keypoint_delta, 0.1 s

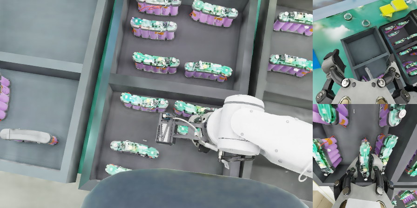R 99 946 95, -24 97 4, 14 -1 99, 29. L -372 683 325, 43 60 67, 85 -3 -53, 121. Camera 1049, 0 98 17, 100 0 0

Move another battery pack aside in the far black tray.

R506511497505501528497501470
